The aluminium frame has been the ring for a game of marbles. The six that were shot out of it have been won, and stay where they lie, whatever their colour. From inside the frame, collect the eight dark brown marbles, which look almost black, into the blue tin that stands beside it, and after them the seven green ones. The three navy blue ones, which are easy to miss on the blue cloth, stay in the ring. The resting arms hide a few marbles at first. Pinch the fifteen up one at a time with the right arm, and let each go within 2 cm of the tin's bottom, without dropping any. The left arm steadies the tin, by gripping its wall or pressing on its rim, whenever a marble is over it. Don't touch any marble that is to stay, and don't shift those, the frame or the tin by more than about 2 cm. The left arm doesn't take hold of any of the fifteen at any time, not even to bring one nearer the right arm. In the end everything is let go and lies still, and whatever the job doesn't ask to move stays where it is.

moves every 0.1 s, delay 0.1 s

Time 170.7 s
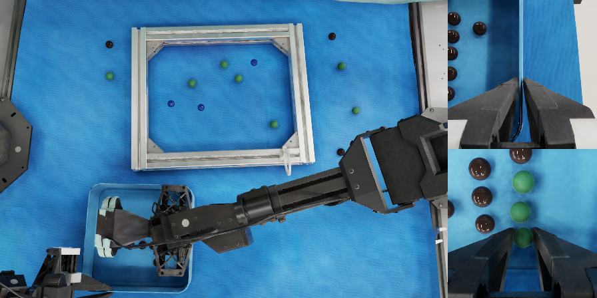C578 R479697253487599502501498600023 L455685224573569498499499400003

R498498500
R499498500
hold
R500486501
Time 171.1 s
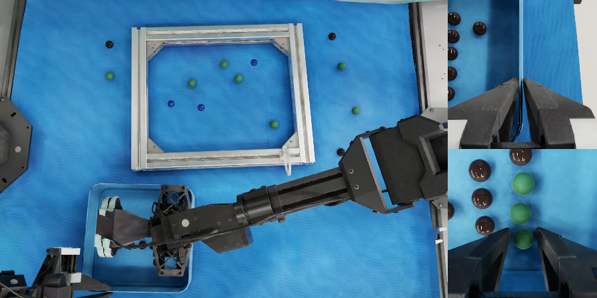C578 R479697253486599502501498600022 L455685224573569498499499400003

R500474502
R500462507
R497450511
R497450520499501503500
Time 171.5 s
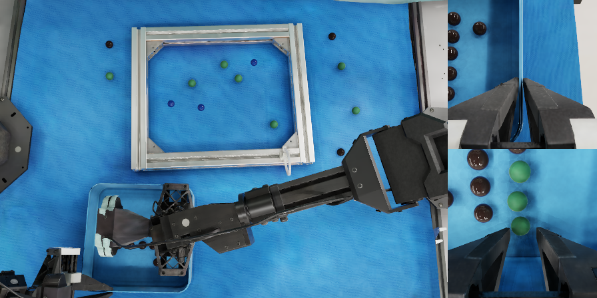C578 R481689254489599503500497600022 L455685224573569498499499400003

R498456530499503503500
R498466539499504503500
R501474544500505503500
R504483545500506502507
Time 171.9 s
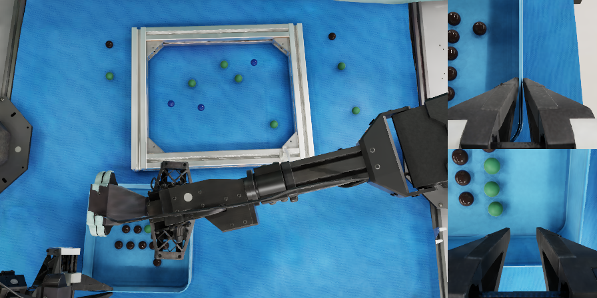C578 R481680266487599503505498600023 L455685224573569498499499400003

R504487544500505502507
R504490544500505503500
R505493543500506502500
R505495544500506502500
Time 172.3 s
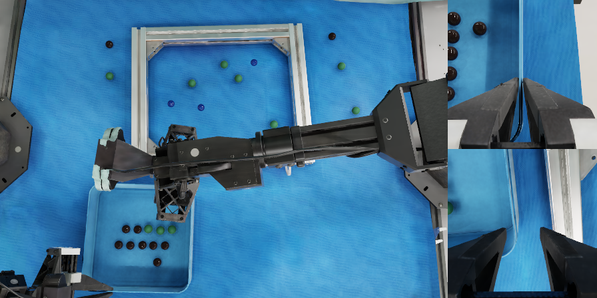C578 R482680278486599504511497599028 L455685224573569498499499400003

R505496544500506502500
R505497544500506503500
R505498543500506503500
R505500543500506502500
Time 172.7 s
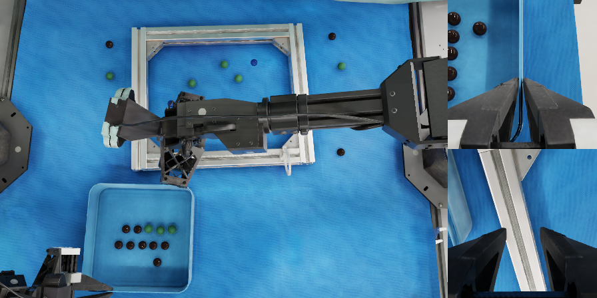C578 R485681294485599505519497598028 L455685224573569498499499400003

R505501543500506502500
R506502543500506502500
R506504542500505502500
R505504543500505502500
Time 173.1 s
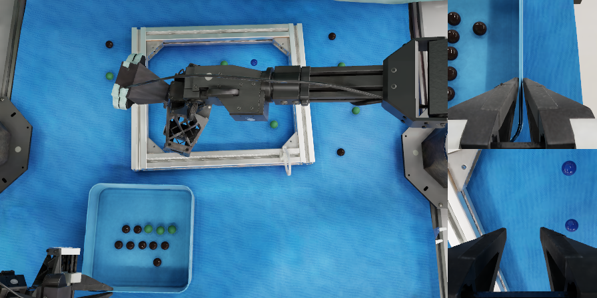C578 R487684308485599507526498597028 L455685224573569498499499400003

R505505540500504502500
R504504528500503501500
R505507524
R505508520
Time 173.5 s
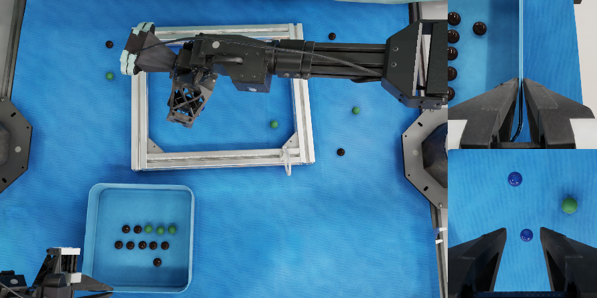C578 R488684317483598507529498596028 L455685224573569498499499400003

R504511519
R505512520
R505511514
R503510512
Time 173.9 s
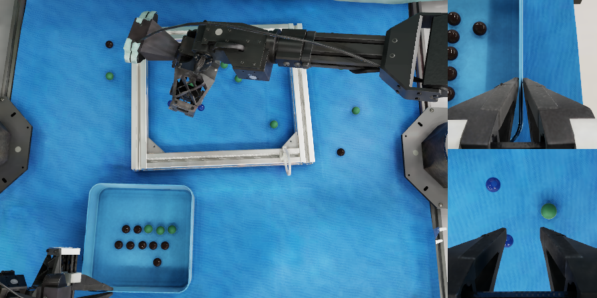C578 R488686322483598508529498596028 L455685224573569498499499400003

R503510509
R503510511
R503510511
R503509512
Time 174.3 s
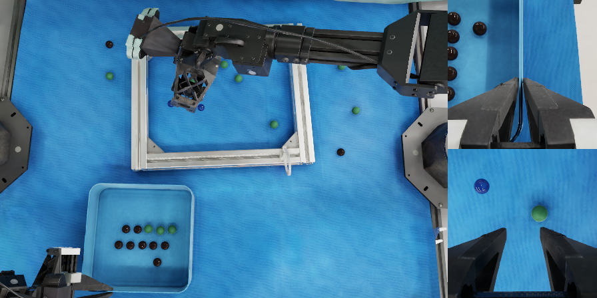C578 R489688325483598507529498596028 L455685224573569498499499400003

R503509512
R502507509
R502507506
R501505504
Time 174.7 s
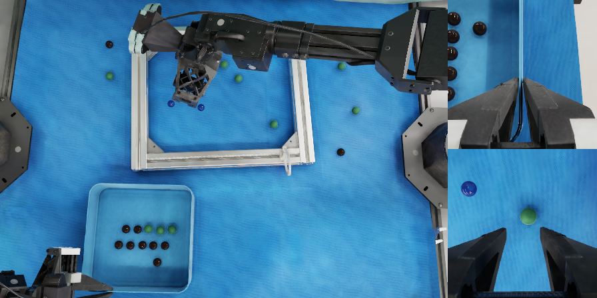C578 R489688326483598507529498596028 L455685224573569498499499400003

R501505503
R501504503
R501504503
R501503503
R500502503
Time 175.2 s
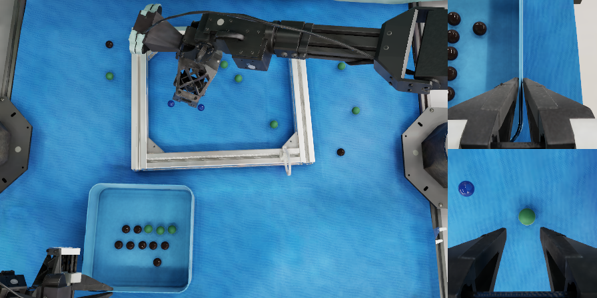C578 R490689327484598507529498596028 L455685224573569498499499400003

hold
hold
hold
hold
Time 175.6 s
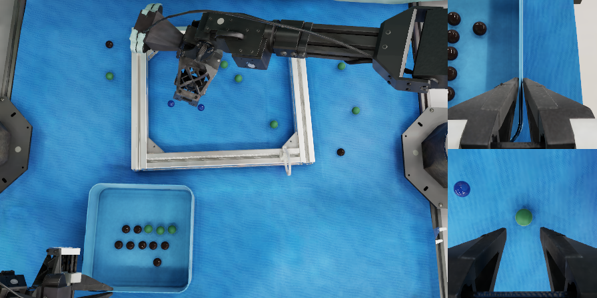C578 R490690327484598507529498596028 L455685224573569498499499400003

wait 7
R499506500
R499512501
R498511501
R499511501
R499509501500501500500
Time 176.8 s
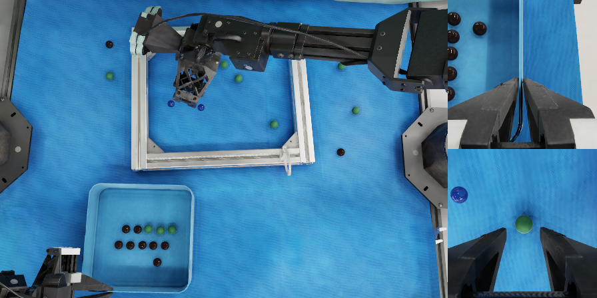C578 R489693327484598507529498596028 L455685224573569498499499400003

R499510501
R499507501
R499508501
R499508501
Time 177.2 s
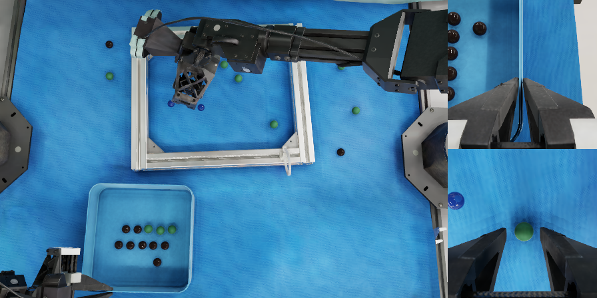C578 R489696328484598507529498596028 L455685224573569498499499400003

R499508501
R499504501
hold
hold
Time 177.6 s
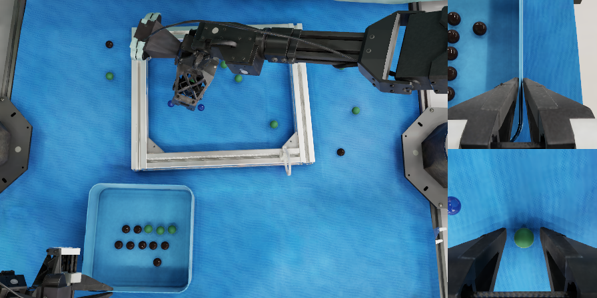C578 R488698328484598507529498596028 L455685224573569498499499400003

hold
R500500500500501500479
R500500499500501500479
R500500500500500500489
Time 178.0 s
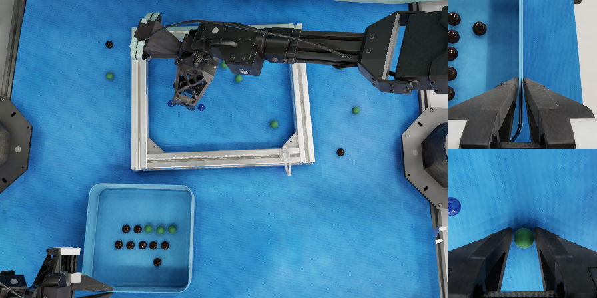C578 R488698328484598507530498595014 L455685224573569498499499400003

R500500500500500500494
R501501500500500500494
R500500500500500500494
R501493500
R501485500
R499473498
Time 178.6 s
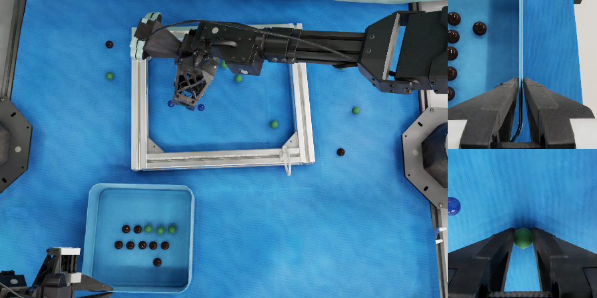C578 R489697327486599506530498595014 L455685224573569498499499400003

R497460496
R494452489
R492448483501500503490
R492461483501499503490
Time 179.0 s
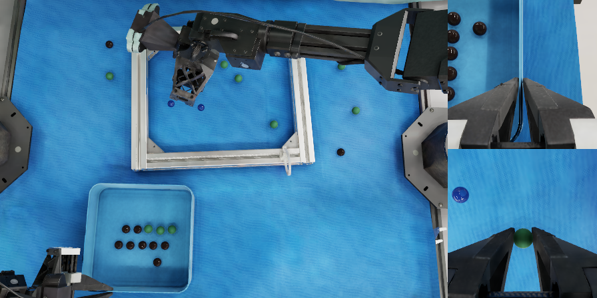C578 R488686326486599507531498595014 L455685224573569498499499400003

R494475487501498503490
R496484494500499503490
R497486497
R497486497
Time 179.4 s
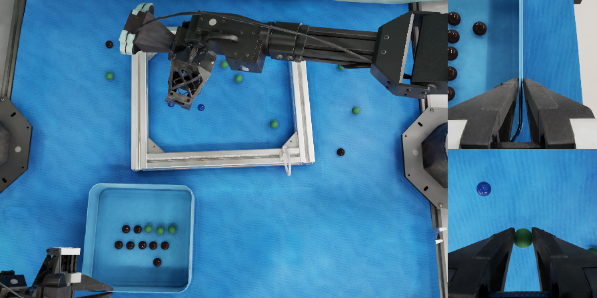C578 R487684324485599506530498595014 L455685224573569498499499400003

R497486498
R498490498
R499494498
R499496498
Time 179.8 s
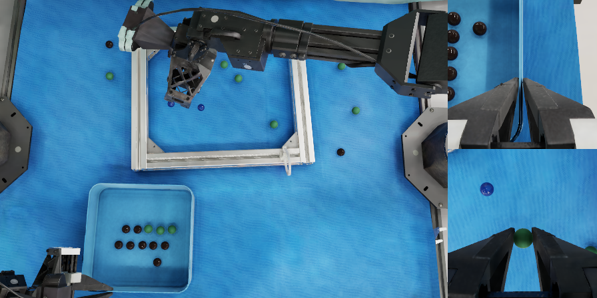C578 R487682324484598507530499595014 L455685224573569498499499400003

hold
hold
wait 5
R496496491
R492491481
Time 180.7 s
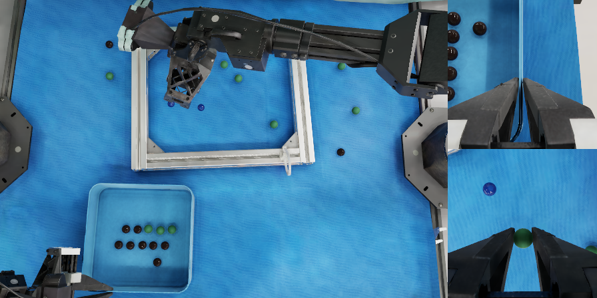C578 R487681323484598507530499595014 L455685224573569498499499400003

R487488470501498501490
R486488465501498502490
R485490464501497502490
R486490466501498503490
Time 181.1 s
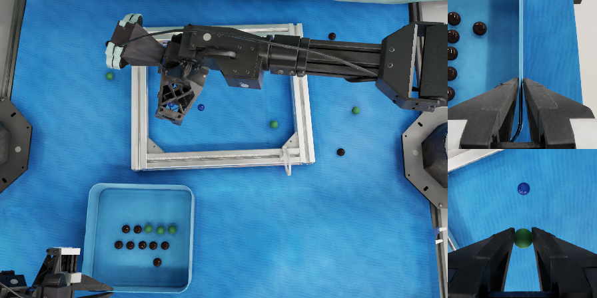C578 R482677311482598507528499596014 L455685224573569498499499400003

R485493467501498503490
R485496467501498503490
R485497466502497503490
R486503465502497503490
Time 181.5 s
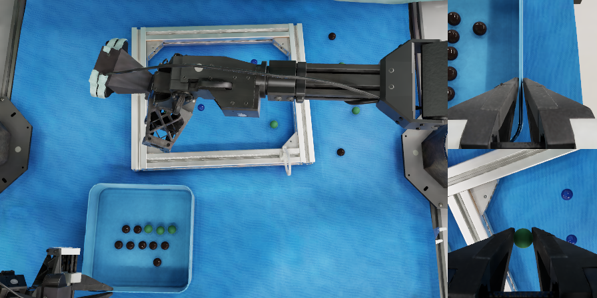C578 R476671298475597508525499597014 L455685224573569498499499400003

R485507466502497502490
R484510466501497502490
R485513466501497502490
R485514467501498502490
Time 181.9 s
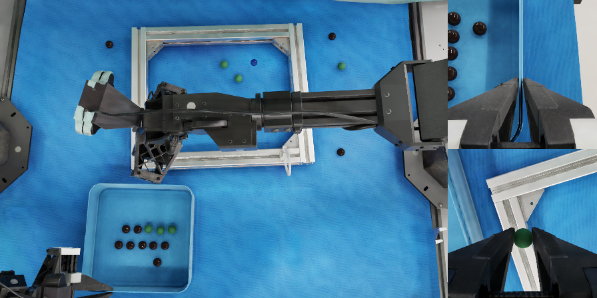C578 R471671285471595508522498598014 L455685224573569498499499400003

R485516465502498502490
R485518465502498501490
R485520466501498501490
R485522467501498501490
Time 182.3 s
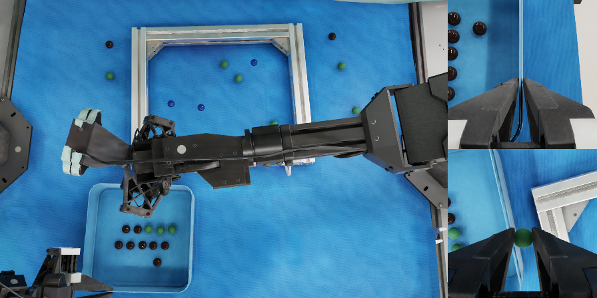C578 R465673273467594508520498598014 L455685224573569498499499400003

R487528470
R488531472
R490536476
R492538483
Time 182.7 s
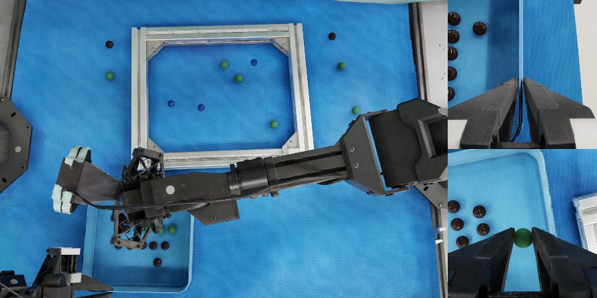C578 R461681263466594508519498598014 L455685224573569498499499400003

R495532491
R497529496
R497527499
R498527500
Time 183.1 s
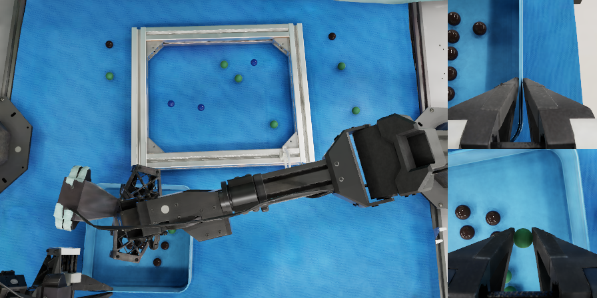C578 R460687261466594508519498598014 L455685224573569498499499400003

R499525500
R500522500
R501521500
R502523501
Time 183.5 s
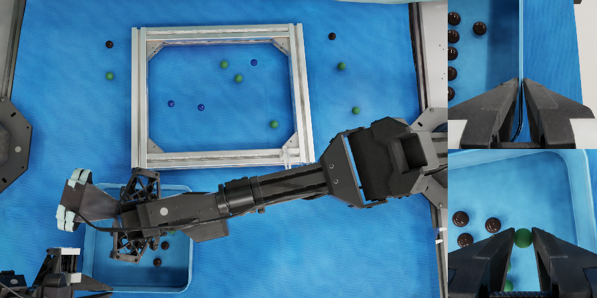C578 R459690260465593508519498598014 L455685224573569498499499400003

R503524501
R504525501502499498490
R504522502
R504520502501500497490
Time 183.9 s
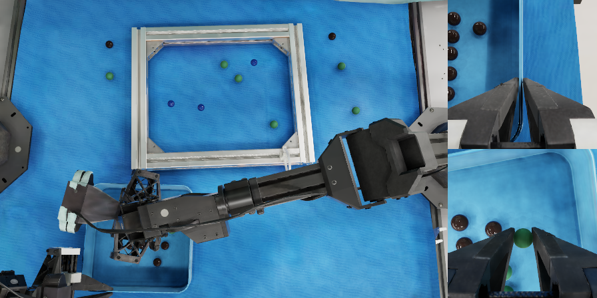C578 R459692260464593508518498598014 L455685224573569498499499400003

R504518502501500497490
R504516502501500497490
R504516502501500497490
R504515502
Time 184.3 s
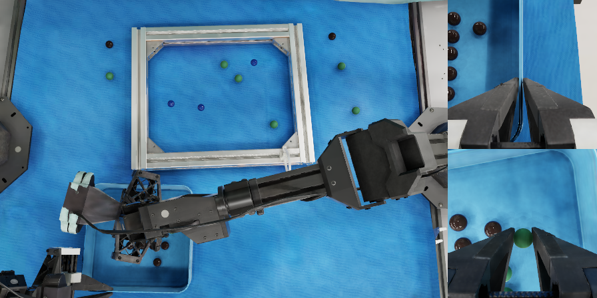C578 R459694260465593509518498598014 L455685224573569498499499400003

R503512502
R502507502
R501505502
R501502501
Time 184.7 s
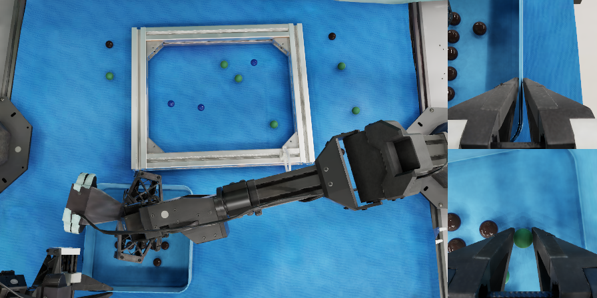C578 R460696260466594509518497598014 L455685224573569498499499400003

hold
hold
hold
hold
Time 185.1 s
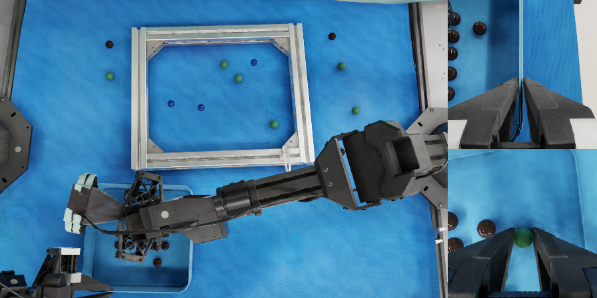C578 R460697260467594509518497598014 L455685224573569498499499400003

hold
R499500501500500500514
R500500500500500500509
R499500500500500500505
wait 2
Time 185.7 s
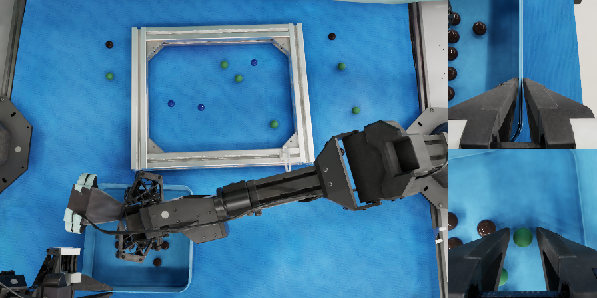C578 R460697260467594509518497598022 L455685224573569498499499400003

R499498500
R499485500
R500473501
R504462504
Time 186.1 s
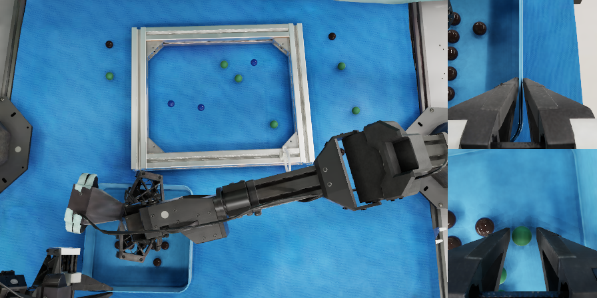C578 R461696261469595510518496598022 L455685224573569498499499400003

R508451505
R515449511499501503500
R522457517
R528468523499502500500
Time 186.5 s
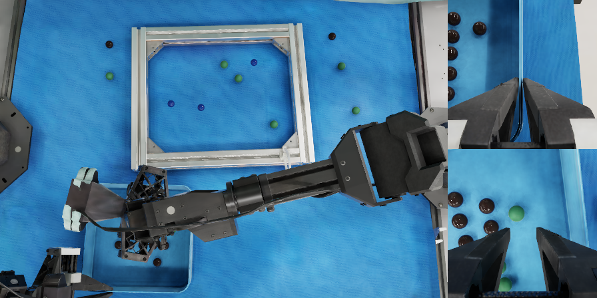C578 R467683263469595509518496598022 L455685224573569498499499400003

R531475526499503500500
R533481526499504499507
R534484526499504499507
R535490525499503498500
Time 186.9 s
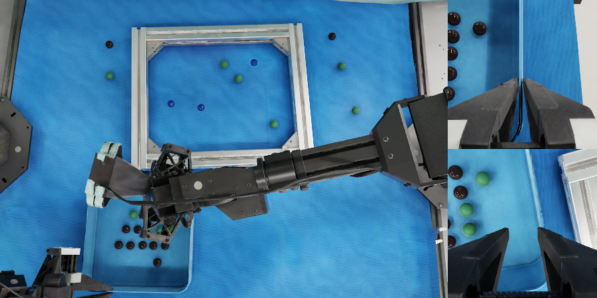C578 R477679270471595510521496598028 L455685224573569498499499400003

R536493525498503498500
R536495525498504498500
R536497526499504498500
R536500525499504498500
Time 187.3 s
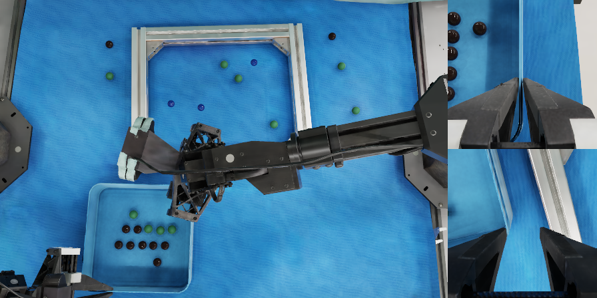C578 R489678278475596509525497597028 L455685224573569498499499400003

R537502525499504497500
R537503525499504497500
R537505525499504497500
R536506525499504497500
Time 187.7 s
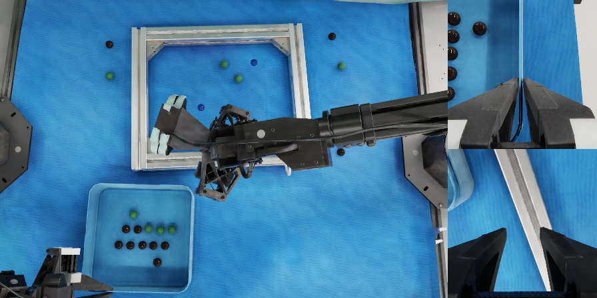C578 R501679286478597509528497596028 L455685224573569498499499400003

R536508524499504497500
R537510524498503497500
R537511523498503497500
R537513523499503498500
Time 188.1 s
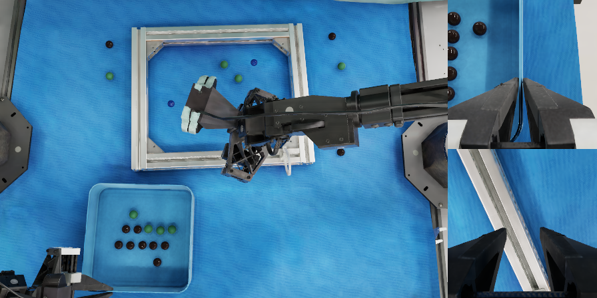C578 R515682294482598508532498595028 L455685224573569498499499400003

R535514522499503498500
R525510514
R522510512
R521511511
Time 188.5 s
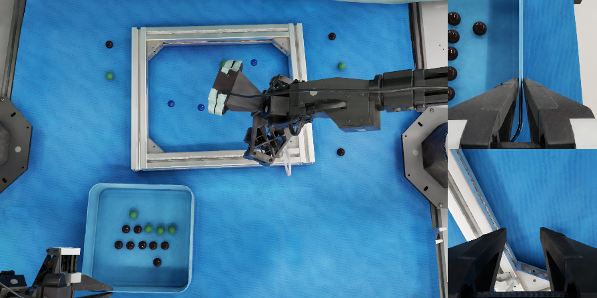C578 R522684299482598508533498594028 L455685224573569498499499400003

R521511511
R518510511
R513508506
R512508505
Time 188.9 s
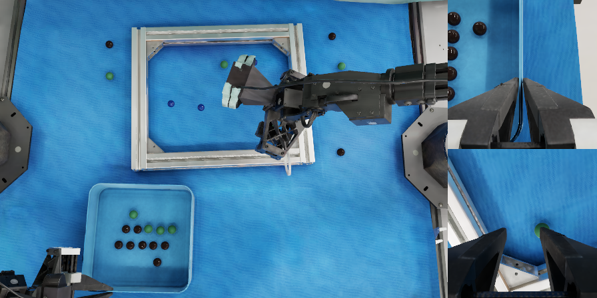C578 R527686302482598508533498594028 L455685224573569498499499400003

R512508504
R512509505
R512508505
R512508505
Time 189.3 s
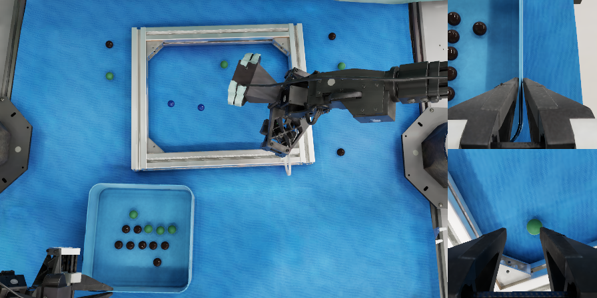C578 R529688303482598508533498594028 L455685224573569498499499400003

R512508504
R510507504
R508506502
R507506501
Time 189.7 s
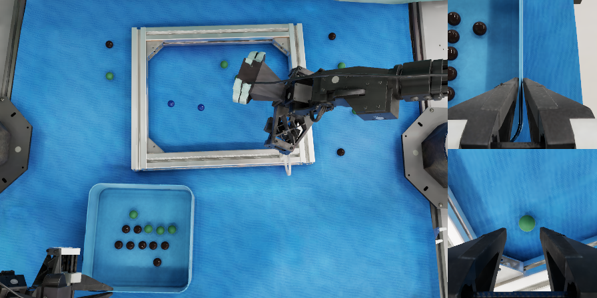C578 R530689305482598508533498594028 L455685224573569498499499400003

R506505500
R506505500
R506504501
R505504501
R503503501
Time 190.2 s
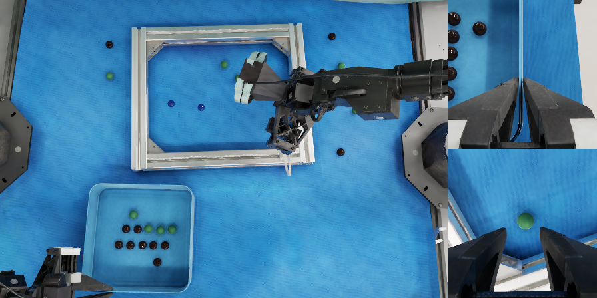C578 R531689305483598508533498594028 L455685224573569498499499400003

R502501500
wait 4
R499507500500506499500
R498512501500510498500
R499513500500509498500
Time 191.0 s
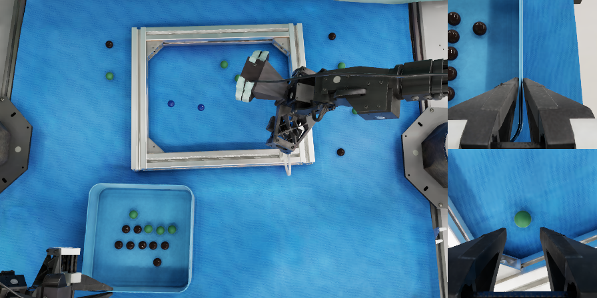C578 R532691305485598509541498591028 L455685224573569498499499400003

R497512499500505499500
R496511498500503500500
R496512497500503499500
R497511497
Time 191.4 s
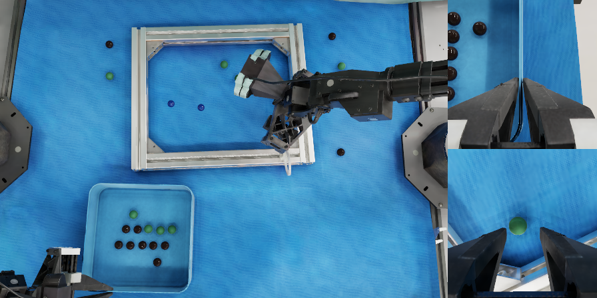C578 R532694306486599510546498589028 L455685224573569498499499400003

R496510497
R495510498
R495509498
R495506498
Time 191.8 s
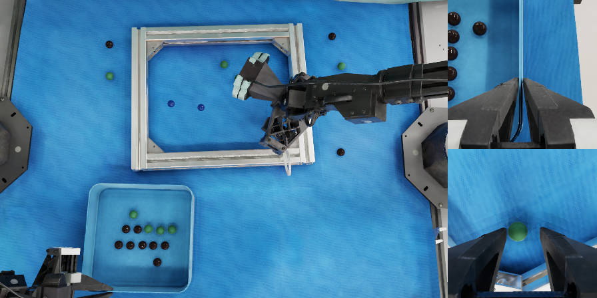C578 R532697306487599510547497588028 L455685224573569498499499400003

R496504498
R496503498
R496502498
R497502498
R496502498
R496501498
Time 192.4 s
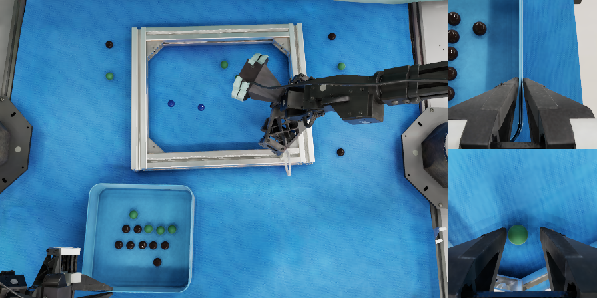C578 R532698306487599510547497588028 L455685224573569498499499400003

R497500498
hold
hold
hold
